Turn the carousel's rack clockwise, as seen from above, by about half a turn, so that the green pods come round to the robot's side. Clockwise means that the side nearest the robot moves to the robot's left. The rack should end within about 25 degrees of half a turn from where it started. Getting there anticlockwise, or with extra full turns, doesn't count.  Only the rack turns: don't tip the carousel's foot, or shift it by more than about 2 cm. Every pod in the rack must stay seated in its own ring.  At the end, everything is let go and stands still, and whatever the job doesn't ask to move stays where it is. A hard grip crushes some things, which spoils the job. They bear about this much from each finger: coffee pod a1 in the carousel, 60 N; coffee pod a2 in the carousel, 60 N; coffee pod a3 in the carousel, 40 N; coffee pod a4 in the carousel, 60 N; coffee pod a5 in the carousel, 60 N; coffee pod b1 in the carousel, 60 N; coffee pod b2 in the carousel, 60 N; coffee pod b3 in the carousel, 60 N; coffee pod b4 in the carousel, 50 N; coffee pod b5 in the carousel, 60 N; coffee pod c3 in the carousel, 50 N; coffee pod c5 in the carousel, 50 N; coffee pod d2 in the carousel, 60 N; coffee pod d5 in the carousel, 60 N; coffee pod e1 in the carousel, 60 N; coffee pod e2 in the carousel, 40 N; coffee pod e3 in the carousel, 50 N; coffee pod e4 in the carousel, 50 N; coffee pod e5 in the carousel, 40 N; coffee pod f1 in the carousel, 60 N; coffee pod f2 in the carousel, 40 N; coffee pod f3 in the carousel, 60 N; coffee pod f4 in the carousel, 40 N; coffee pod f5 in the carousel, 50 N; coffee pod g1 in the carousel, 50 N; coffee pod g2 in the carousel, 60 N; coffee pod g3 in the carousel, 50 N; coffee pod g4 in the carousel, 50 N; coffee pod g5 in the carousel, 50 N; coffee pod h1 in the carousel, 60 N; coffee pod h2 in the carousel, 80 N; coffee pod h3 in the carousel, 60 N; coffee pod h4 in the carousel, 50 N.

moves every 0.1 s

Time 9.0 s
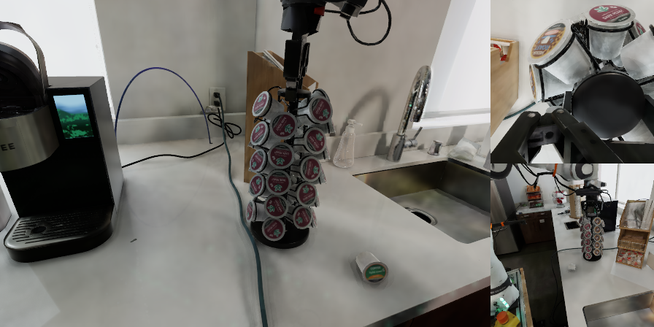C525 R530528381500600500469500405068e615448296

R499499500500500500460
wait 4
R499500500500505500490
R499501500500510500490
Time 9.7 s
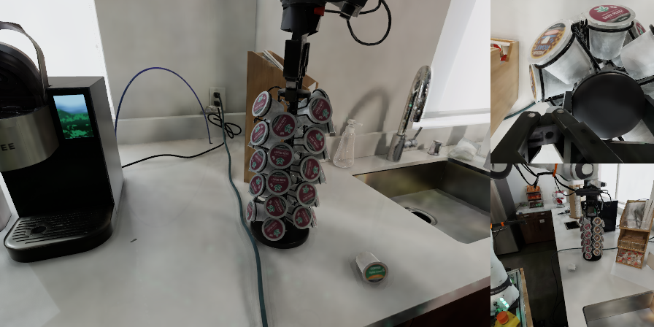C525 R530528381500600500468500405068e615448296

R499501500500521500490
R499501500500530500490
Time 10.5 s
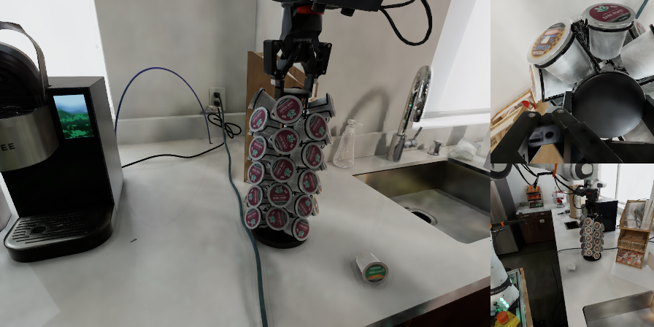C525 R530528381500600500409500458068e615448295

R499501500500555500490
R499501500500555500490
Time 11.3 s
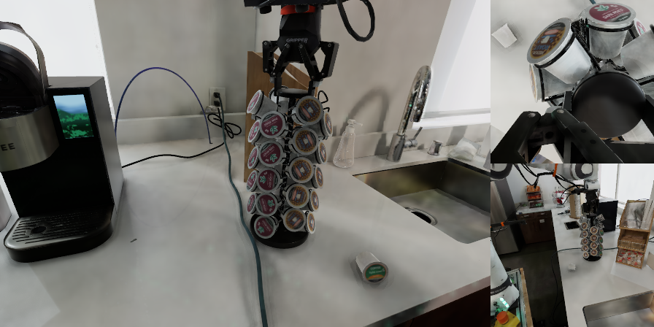C525 R530528380501600500420500561068e613448295

R500501501500555500490
R500501501500555500490
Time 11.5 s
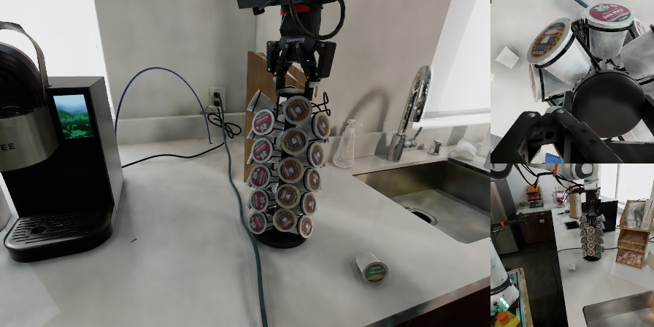C525 R530528380501600500440500580068e613448295

R500501501500555500490
R500501501500556500490
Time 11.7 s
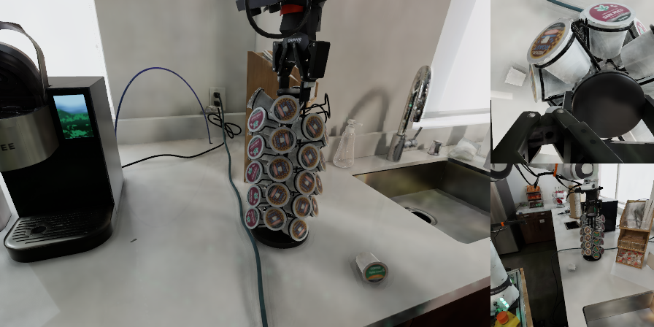C525 R530528380501600500457500590068e613448295

R500501501500553500490
R500501501500549500490
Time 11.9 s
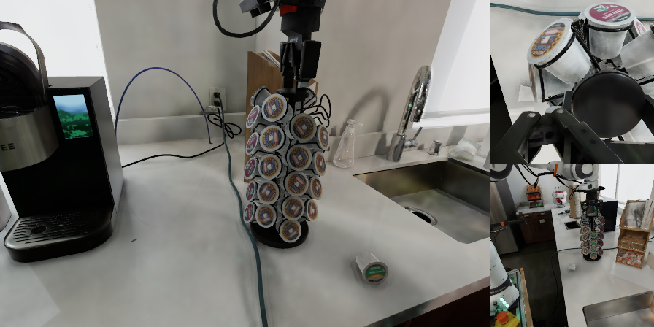C525 R530528380500600500483500598068e612448294

R500501501500542500490
R501501501500536500490
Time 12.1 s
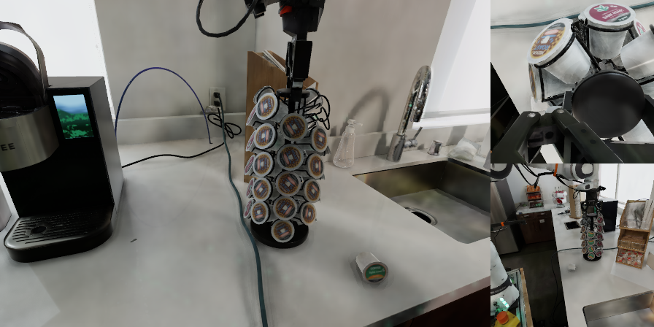C525 R530528380500600499508501600068e612448294

R501501501500528500490
R501501500500521500490
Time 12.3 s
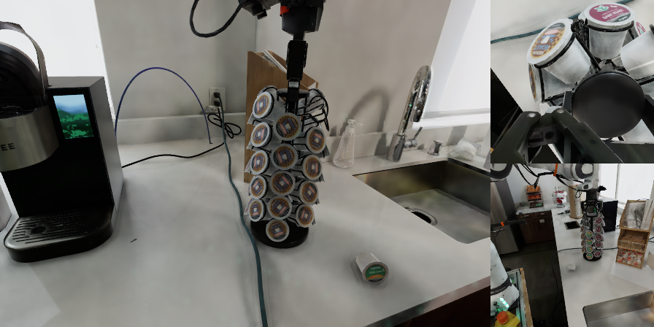C525 R530528380500600499521501598068e612448294

R501501500500514500490
R501501500500509500490
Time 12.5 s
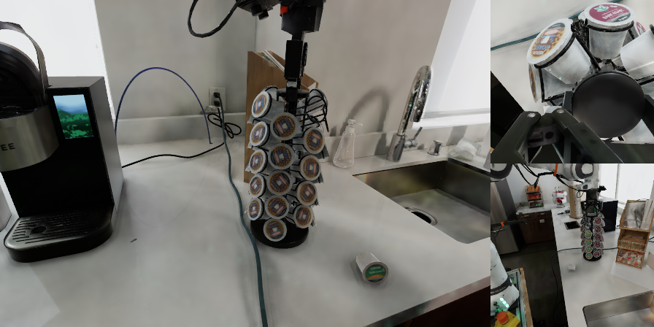C525 R530528380500600499527501596068e612448294

R501501500500506500490
R501501500500504500490
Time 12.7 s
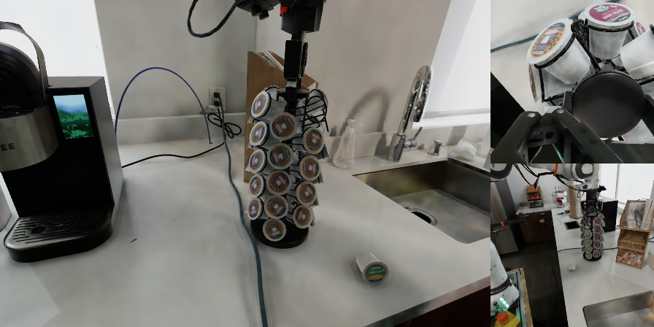C525 R530528380500600499528501596068e612448294

R501501500500504500520
R501501500500503500520
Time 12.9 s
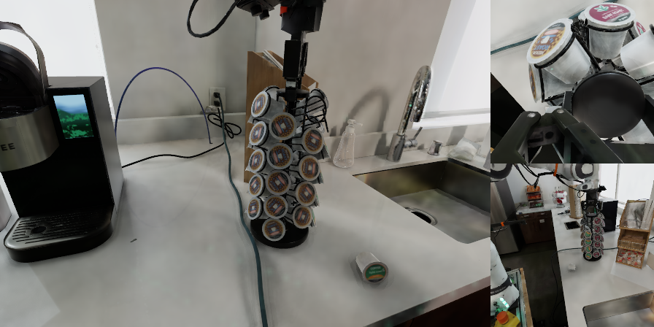C525 R530528380500600499529501596068e612448294

R501501500500502500520
R501501500500501500514
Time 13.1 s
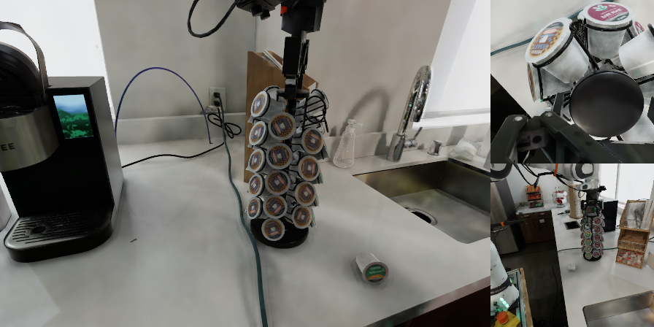C525 R530528381500600500531500595085e612448294

R500501499500500500505
hold
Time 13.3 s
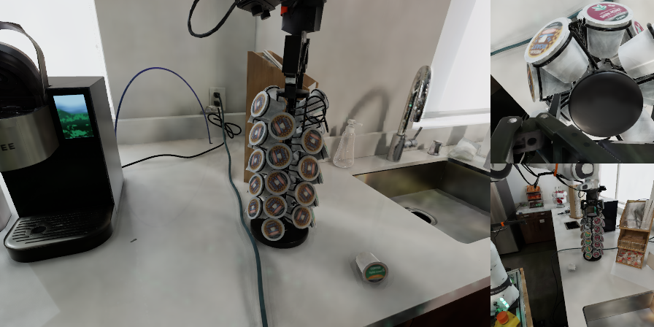C525 R530528381500600500531500595087e612448294

hold
hold
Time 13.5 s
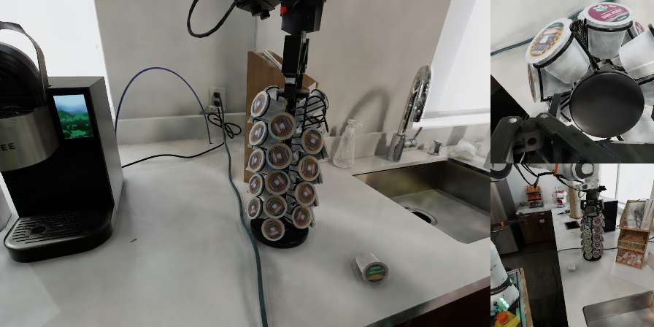C525 R530528381500600500531500595087e612448294

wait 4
R501490499
R501479499
R501461499
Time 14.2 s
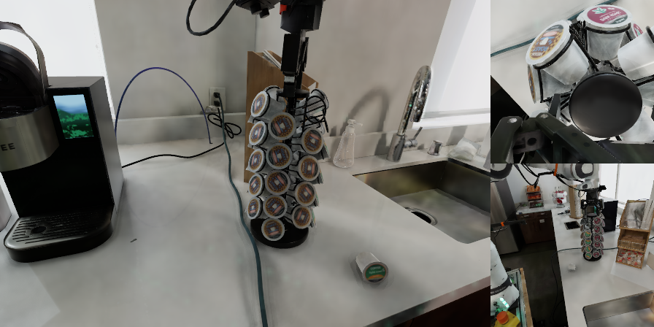C525 R530528381500600500531500595087e612448294

R502446498
R503454497
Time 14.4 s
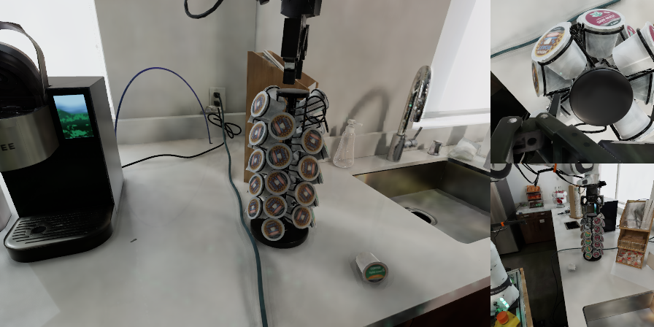C525 R529520381499600501531500595087e612448294

R504469497
R505485497
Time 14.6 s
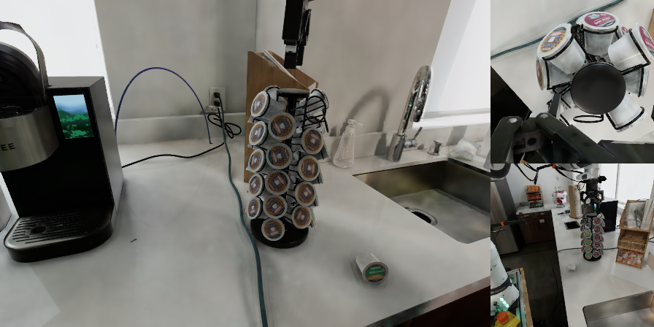C525 R529515381498600501531500595087e612448294

R505495498
R505497498
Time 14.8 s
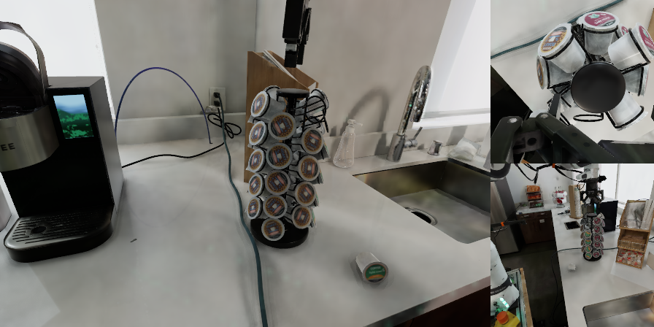C525 R529515381499600501531500595087e612448293

R505497498
R503497499
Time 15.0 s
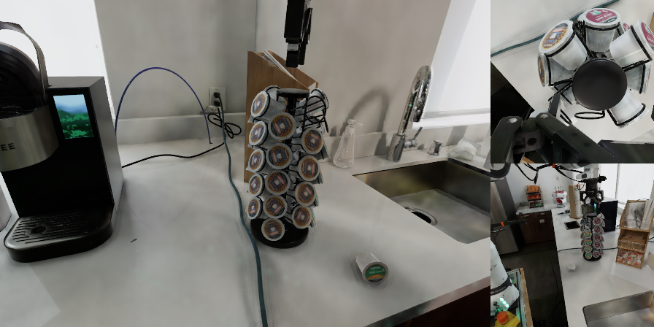C525 R530515380499600500531500595087e612448294

R502497500
R501498501
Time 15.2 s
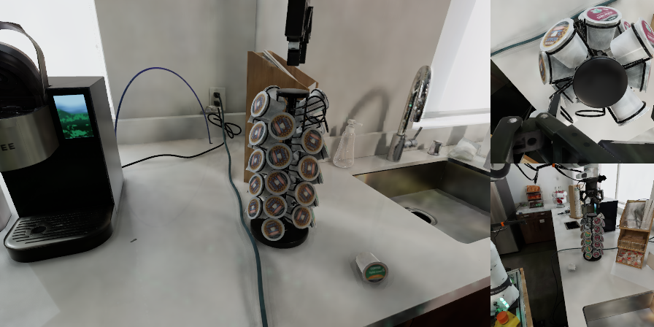C525 R530514380500600500531501595087e612448294

hold
hold
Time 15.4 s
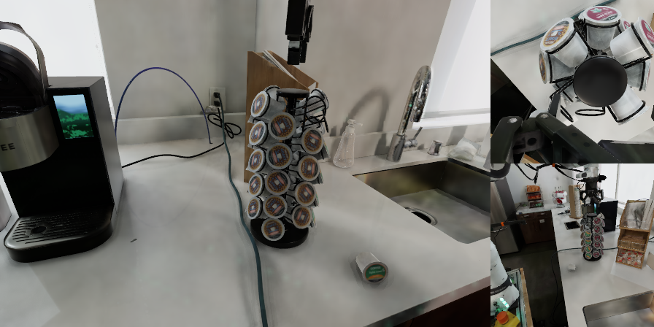C525 R530514380500600499531501595087e612448294

R500502502
R500502501
hold
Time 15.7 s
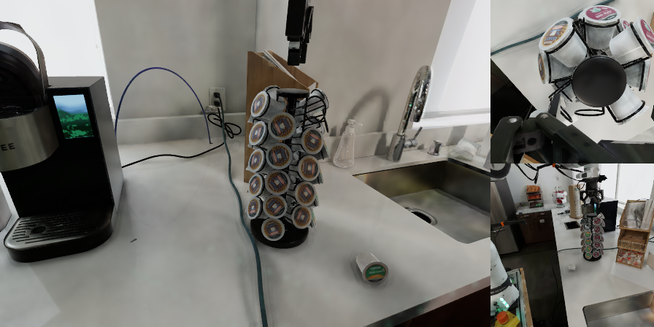C525 R530514380500600499531501595087e612448294

hold
hold
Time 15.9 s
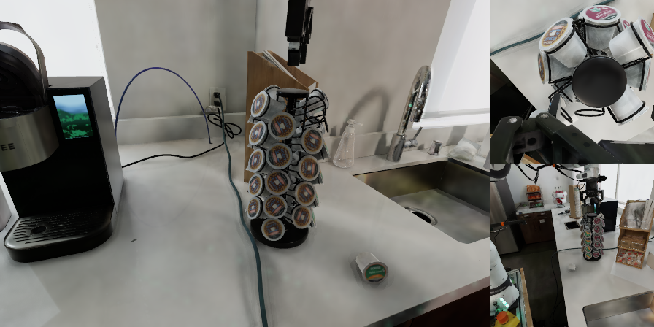C525 R530515380500600499531501595087e612448294

hold
hold
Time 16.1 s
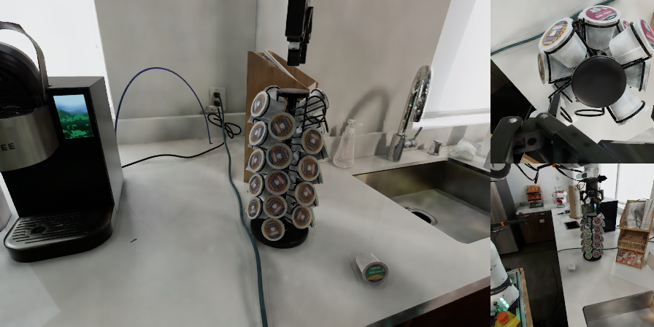C525 R530515380500600499531501595087e612448294

hold
hold
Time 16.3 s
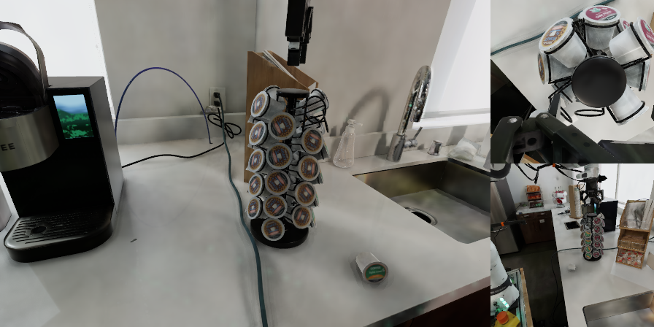C525 R530514380500600499531501595087e612448294

hold
hold
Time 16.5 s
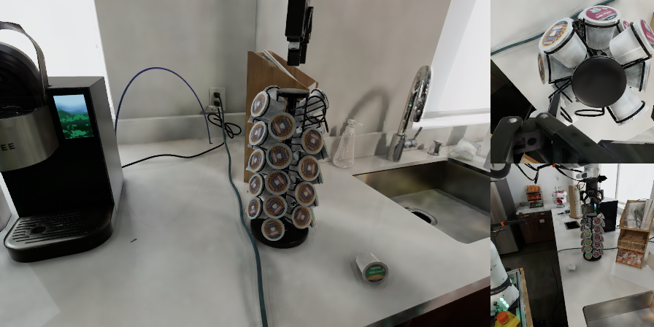C525 R530514380500600499531501595087e612448294

hold
hold
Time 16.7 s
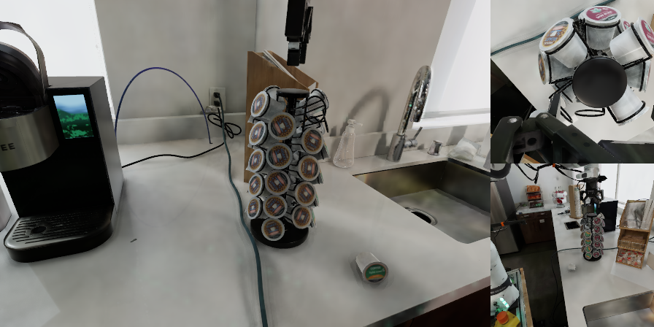C525 R530514380500600499531501595087e612448294

hold
hold
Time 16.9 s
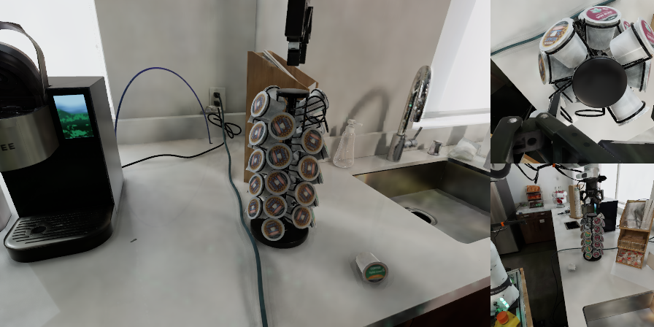C525 R530515380500600499531501595087e612448294

done
